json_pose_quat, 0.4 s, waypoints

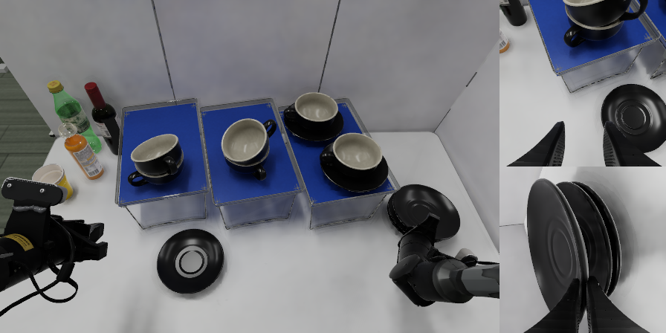R 318 -360 79, 67 -46 -58, -47 33 -82, 4. L 235 272 266, 65 -13 -75, -19 -98 0, 29. Camera 1 8 732, 61 0 -79, 0 -100 0
{"right": {"position": [0.318, -0.360, 0.079], "rotation": [0.217, -0.411, 0.787, -0.405], "gripper": 0.004}, "left": {"position": [0.235, 0.272, 0.266], "rotation": [0.036, 0.930, -0.089, 0.354], "gripper": 0.029}}

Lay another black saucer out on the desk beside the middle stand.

{"right": {"position": [0.322, -0.364, 0.090], "rotation": [0.225, -0.409, 0.775, -0.426], "gripper": 0.000}, "left": {"rotation": [0.037, 0.930, -0.089, 0.354], "gripper": 0.030}}
